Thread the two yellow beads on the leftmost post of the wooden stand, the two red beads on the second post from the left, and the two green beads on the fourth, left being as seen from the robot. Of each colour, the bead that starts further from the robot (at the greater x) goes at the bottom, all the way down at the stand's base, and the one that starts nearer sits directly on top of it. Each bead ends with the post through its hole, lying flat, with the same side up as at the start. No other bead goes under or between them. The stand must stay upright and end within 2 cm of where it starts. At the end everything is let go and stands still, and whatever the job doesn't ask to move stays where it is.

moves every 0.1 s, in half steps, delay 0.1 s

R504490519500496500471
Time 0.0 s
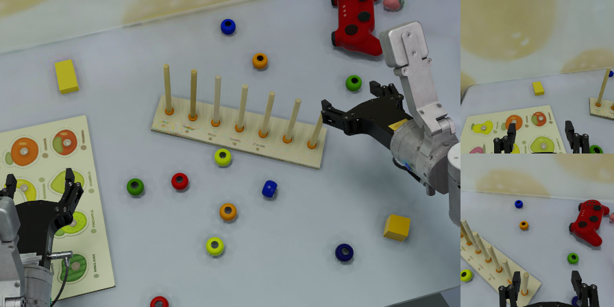C568 R541680341467558575592502539071e599671230 L433683313491525596600500510070e454676172

R508480539498490498471
R517472563499484496481
R519470574501482496500
R522478562501486496500e560450574
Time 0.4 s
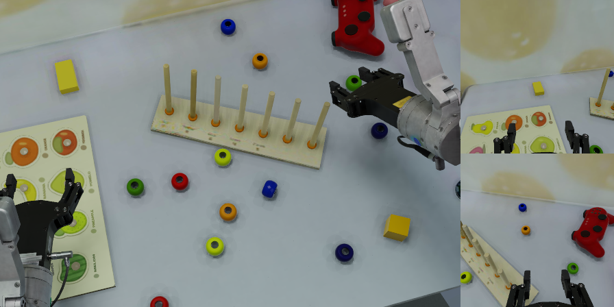C568 R542676350459560569587502549043e605666240 L433683313491525596600500510070e454676172

R520484561501484496500e562438572
R521490566499482494500
R525488567499484494500
R517488546501490496500
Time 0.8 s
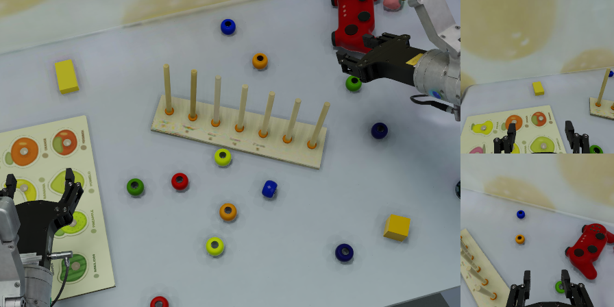C568 R544675361452561563580502560043e614656253 L433683313491525596600500510070e454676172

R515492538501494496500
R508496532500494498500e517462534
R509494533500494498500e518460532
R514494530501496496500
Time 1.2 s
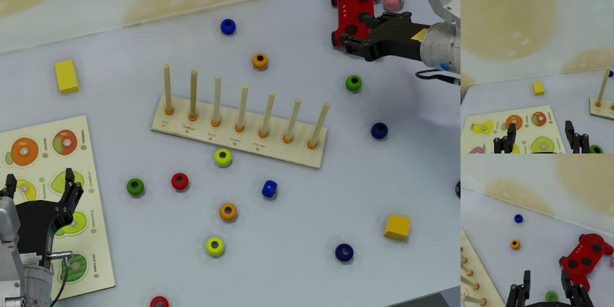C568 R546674367449562560577501564043e617650260 L433683313491525596600500510070e454676172

R509494524500496498500
R506496520
R506496520500496498500
R505496517
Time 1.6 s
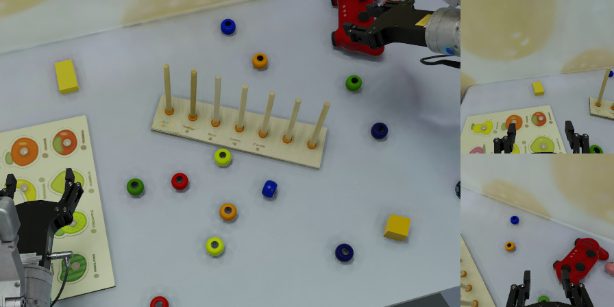C568 R546674370448562558575501566043e618646263 L433683313491525596600500510070e454676172

R508496518500498498500
R505496513
R505498507
R502498502e505490503
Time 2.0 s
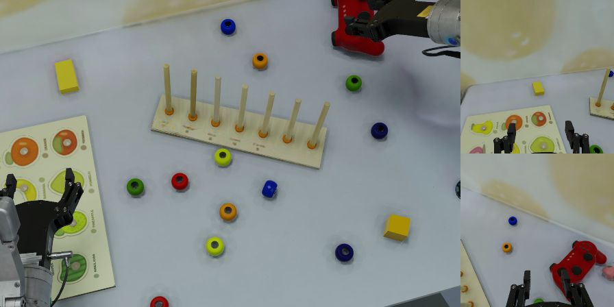C568 R547673373448563558574500567043e617645265 L433683313491525596600500510070e454676172

Re505490503
R504498503
R502498502
hold
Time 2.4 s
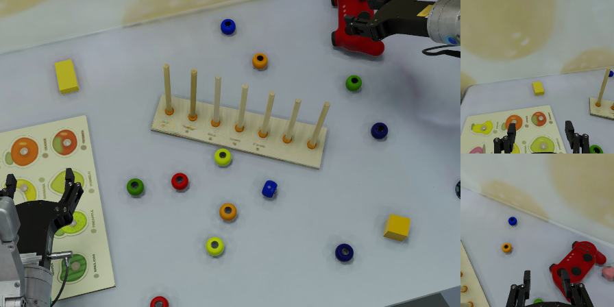C568 R547673373448563558574500567043e618644266 L433683313491525596600500510070e454676172

R498498500500498500500e502496502
R488496499500496500500e501494506
R474494497502494500500e500490510
R460492494504490501500e499488514
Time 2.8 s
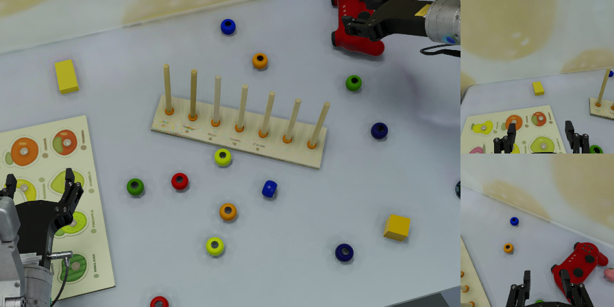C568 R545673372446562557573500569043e618643267 L433683313491525596600500510070e454676172

R449490489504486501500e498484518
R439486487504484503500e497480522
R434486484504482503500e497474526
R432488482504482501500e496470528
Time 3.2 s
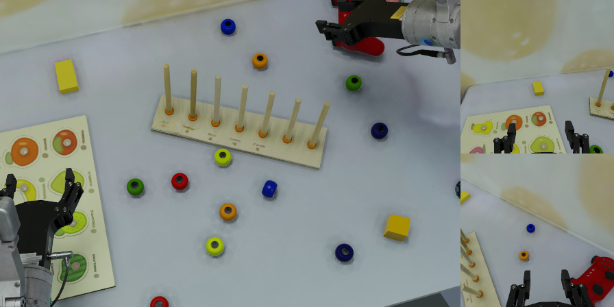C568 R532672369439560552565500576043e617639270 L433683313491525596600500510070e454676172

R433490478504482499500e496466528
R434490476504480499500e496462528
R438492473504480501500e496458528
R447496472502482500500e499456526
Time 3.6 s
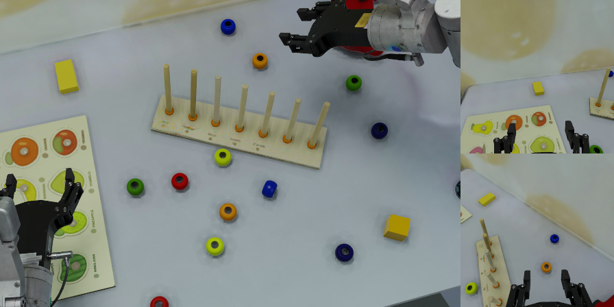C568 R518671363432559544553499585043e617632276 L433683313491525596600500510070e454676172

R459504473500484498500e499452524
R468506477501486496500e499450522
R481510482501490496500e502448521
R495510487501494496500e503446517
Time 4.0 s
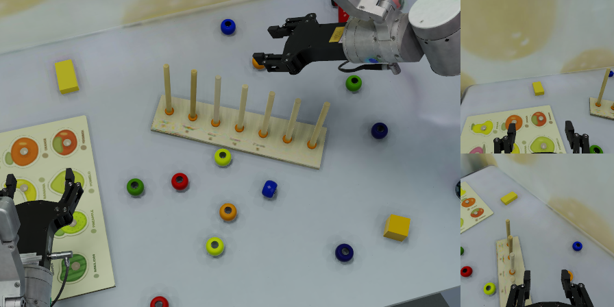C568 R511674357428560536545500589043e616623280 L433683313491525596600500510070e454676172

R506514489501496496500e505444513
R518514494499498496500e506444509
R529514500e505444507
R539512508499504496500e507446504
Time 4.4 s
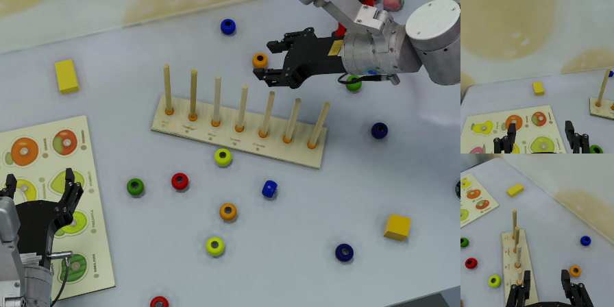C568 R513678354429562533543501590043e617613282 L433683313491525596600500510070e454676172

R552512515499510496500e508448500
R559508521501512496500e509450496
R563508521501512496500e509452494
R565504522500514498500e508456491
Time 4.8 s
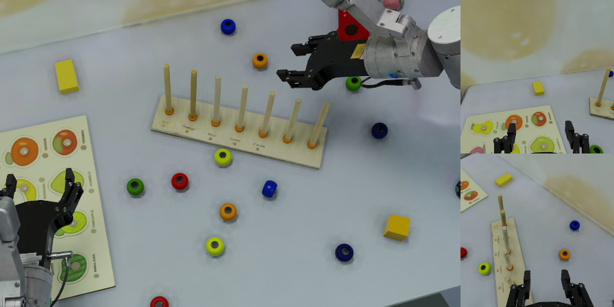C568 R524682357433564537549502587043e619604282 L433683313491525596600500510070e454676172

R569502523500516498500e510458490
R570500525500516498500e509462488
R569496523502514498500e508466489
R567494522502514498500e509470488
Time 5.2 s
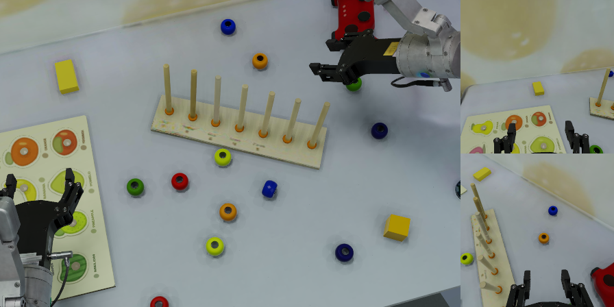C568 R537683361437564544558501581043e620597280 L433683313491525596600500510070e454676172

R561494521502514498500e508474489
R549494519502512498500e506480491
R542494515502510498500e506484493
R530494511502508500500e504488493
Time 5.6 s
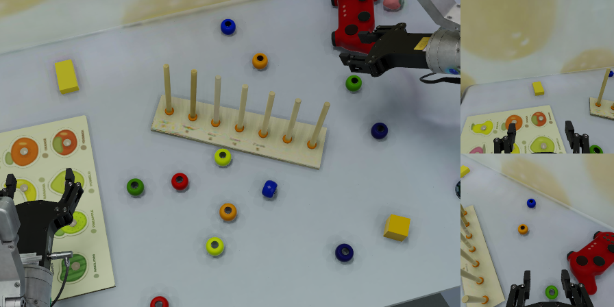C568 R548683364442565550565500576043e621592279 L433683313491525596600500510070e454676172

R519496506e503492496
R508498502e500496498
hold
hold
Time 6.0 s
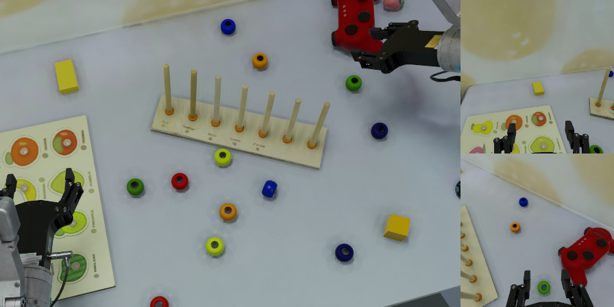C568 R550682365443564551567500575043e621591278 L433683313491525596600500510070e454676172

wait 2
R500518498
R502538498
R504560493
R504564491e501546506
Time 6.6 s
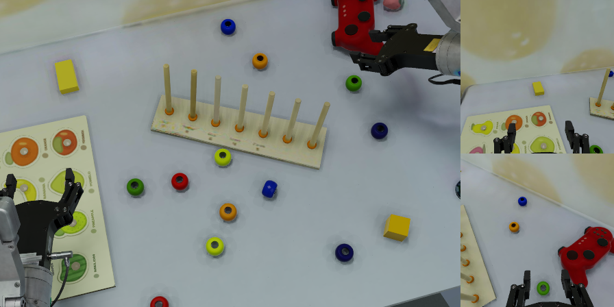C568 R551687365443563552567500574043e621594279 L433683313491525596600500510070e454676172

R504556491e508550500
R505548495
R505542497
R498532500
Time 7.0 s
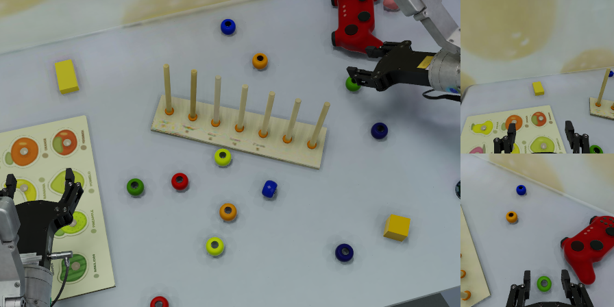C568 R551696365443564552567500574043e621601280 L433683313491525596600500510070e454676172

R496526499e505532497
R496522499e508534493
R503524496
R505524497
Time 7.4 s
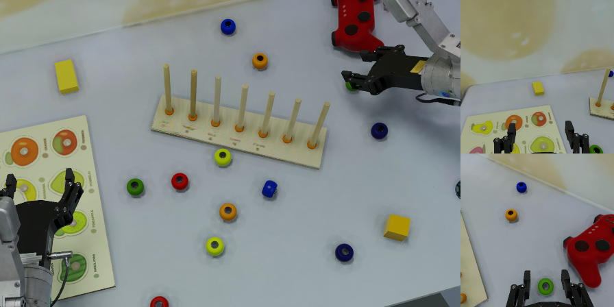C568 R550699365443564551567500575043e620605281 L433683313491525596600500510070e454676172

R500520500
R496514499
R496510497
R496504497e503510496
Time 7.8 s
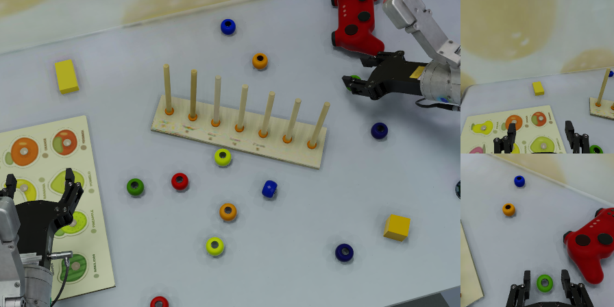C568 R550702365443564551567500575043e620606281 L433683313491525596600500510070e454676172

R498504500e503508496
R502504498
R503506496
R502504498
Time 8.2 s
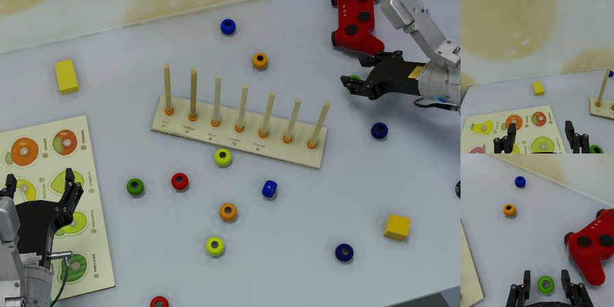C568 R550702365443564551567500575043e620608281 L433683313491525596600500510070e454676172

R502504498
R500504498
R500504498
R500504498
R500502498
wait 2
R503518496
R507536495
R505540495
R501536494
R496524497
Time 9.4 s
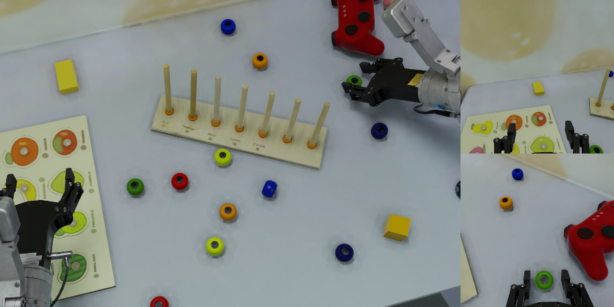C568 R551708365443564552567500574043e618610282 L433683313491525596600500510070e454676172

R496516497
R496508497498500500494
R498504498500500500494
R498502500500500500488
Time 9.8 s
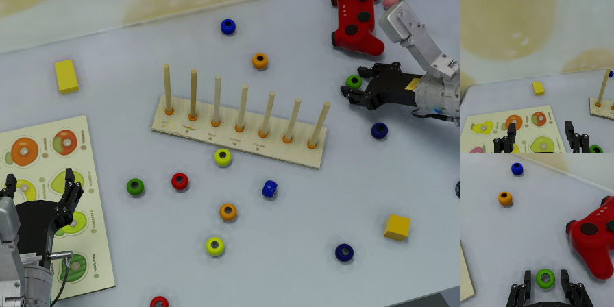C568 R551709365443564551567500574038e617611282 L433683313491525596600500510070e454676172

R498502498500500500488
R498502498500500500488
R498502498500500500488
R498502498500500500488
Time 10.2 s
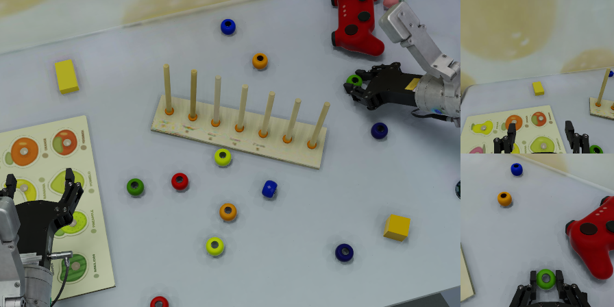C568 R551709365443564552567500574025e617611282 L433683313491525596600500510070e454676172

R498502498498500500488
R498502498498500500494
R498502498500498500494
R493474494500502500494
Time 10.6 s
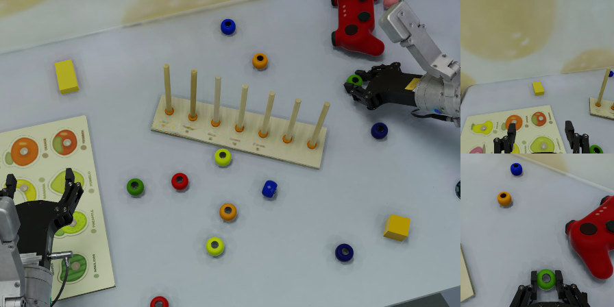C568 R551709365443564552567500574025e618610282 L433683313491525596600500510070e454676172

R488448489498508500504
R472416486498520502500
R461400482498530502500
R450398473497534504500
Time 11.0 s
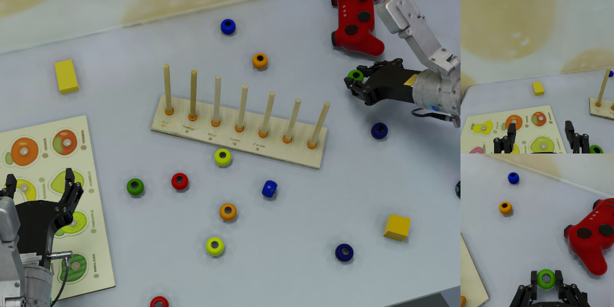C568 R548698362452567557577501563025e622605279 L433683313491525596600500510070e454676172

R449402471497534504500
R447412468496534501500
R445416468496534501500
R438422466496532501500
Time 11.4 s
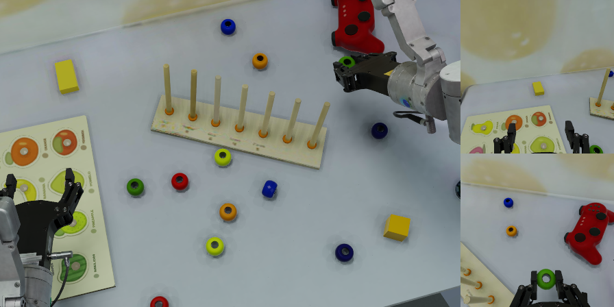C568 R541681356470569566592503539025e622601279 L433683313491525596600500510070e454676172

R431428467498532502500
R423446469498530502500
R416464472498526502500
R433478478498518502500
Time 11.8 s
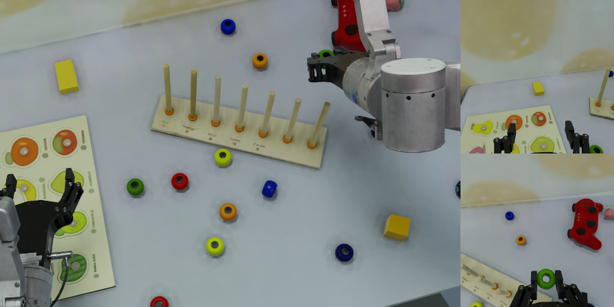C568 R529671351487571570599504514025e611599287 L433683313491525596600500510070e454676172

R432498486496518501500
R432512492496524499500
R424516490496520499500
R451512490498508500500
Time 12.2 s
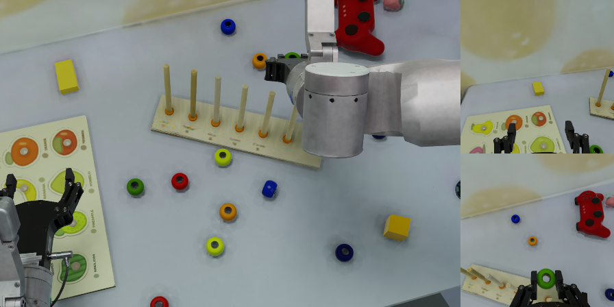C568 R517671349498572569600504498025e596600294 L433683313491525596600500510070e454676172

R464514495498506500500
R471518500498510500500
R466520497498508502500
R472518496500506500500
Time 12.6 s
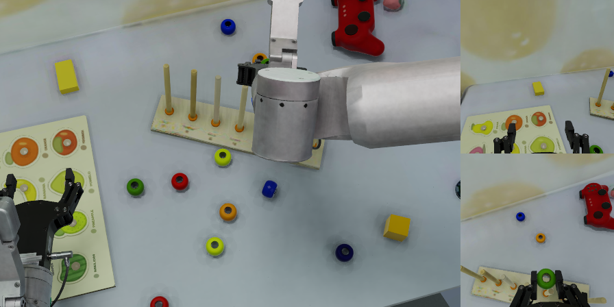C568 R511674349502573568600505493025e586602297 L433683313491525596600500510070e454676172

R478514497500506500500
R480512498
R484510499498504500500
R484508499
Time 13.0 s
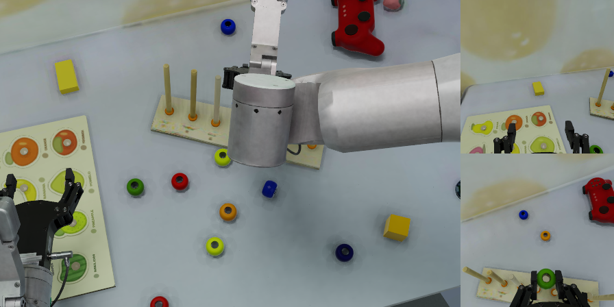C568 R508676349504573568599504489025e581604298 L433683313491525596600500510070e454676172

R482508498498504500500
R486510497
R491506496
R495502497
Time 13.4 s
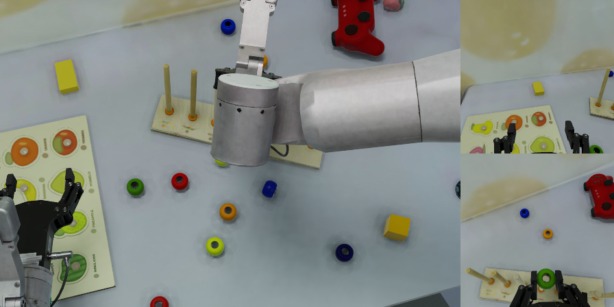C568 R506677349506574567599504487025e577604298 L433683313491525596600500510070e454676172

R498502500
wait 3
R497502495
R495502493
R495508493
R495514493
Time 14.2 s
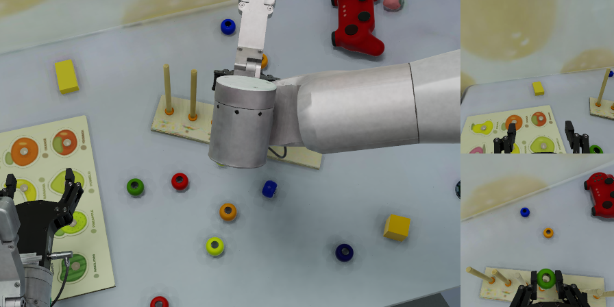C568 R505678348506574567599504487025e577605298 L433683313491525596600500510070e454676172

R497512495
R498508498
R500506500
R500508500
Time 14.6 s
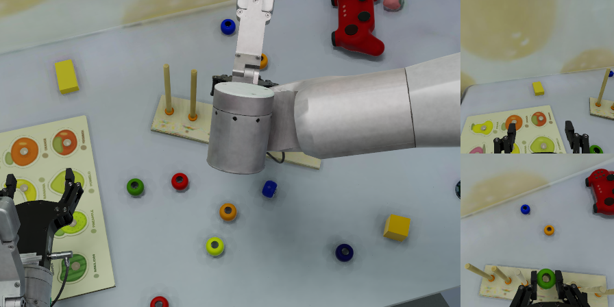C568 R505680348506574567599504487025e576606299 L433683313491525596600500510070e454676172

R498508500
R498508500
R498510498
R498514498
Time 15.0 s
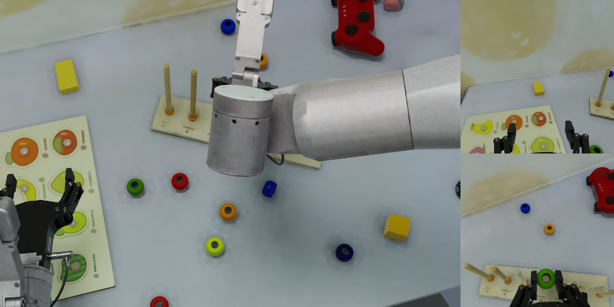C568 R505681348506574567599504487025e576607298 L433683313491525596600500510070e454676172

R498516498
R498514498
R498514498
R498514498
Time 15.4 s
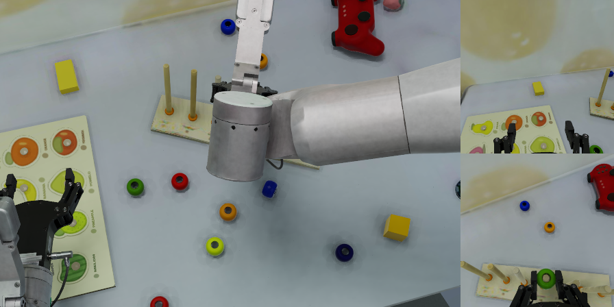C568 R505684347506574567599504487025e575608298 L433683313491525596600500510070e454676172

R498514498
R498514498
R498514498
R498512498
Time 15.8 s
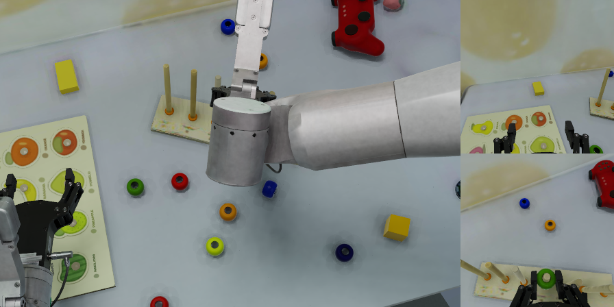C568 R504687347506574567599504487025e575609298 L433683313491525596600500510070e454676172

R498514500
R498514500
R498514498
R498514498
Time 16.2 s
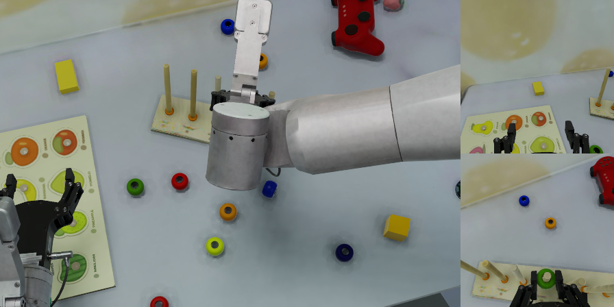C568 R504689347506574567599504487025e574611298 L433683313491525596600500510070e454676172

R498514498
R498512498
R498514498
R498516498
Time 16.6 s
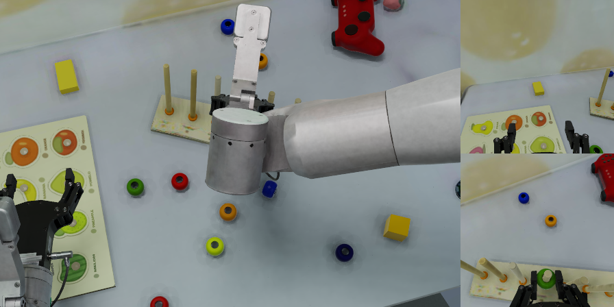C568 R504691346506574567599504487025e573612298 L433683313491525596600500510070e454676172

R498514498
R498512498
R498514498
R498514498
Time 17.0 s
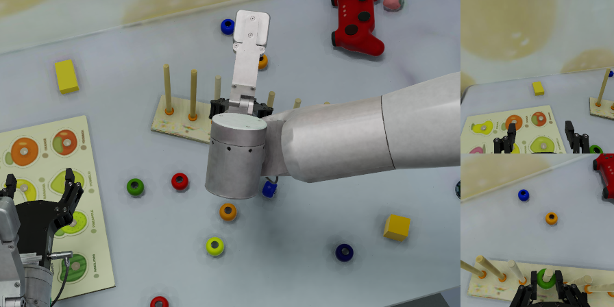C568 R504694346506574567599504487025e573613298 L433683313491525596600500510070e454676172

R498514498
R498514498
R498514498
R498514498
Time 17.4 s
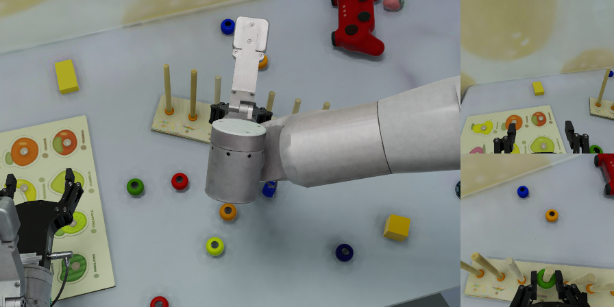C568 R504697346506574567599504487025e572615298 L433683313491525596600500510070e454676172

R498514498
R498512498
R498514498
R498514500
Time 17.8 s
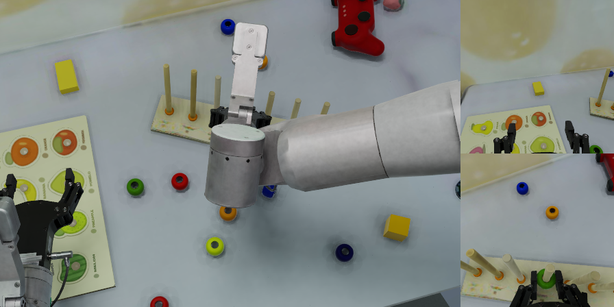C568 R504699346506574567599504487025e571616298 L433683313491525596600500510070e454676172

R498514498
R498512498
R498514498
R498514498
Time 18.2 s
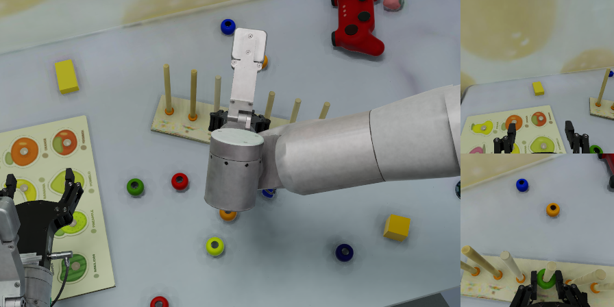C568 R503701345506574567599504487025e571618297 L433683313491525596600500510070e454676172

R498514498
R496514497
R498512498
R498514498
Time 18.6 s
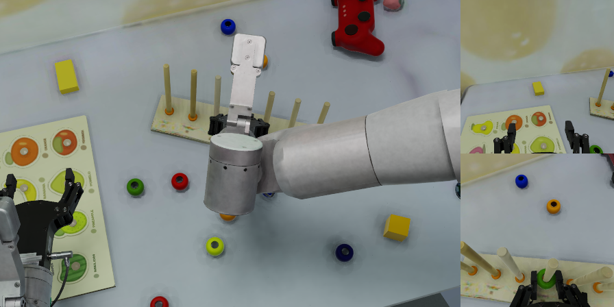C568 R503704345506574567599504487025e570619297 L433683313491525596600500510070e454676172

R498514498
R498514498
R498508498500500500514
R500502500502500500508
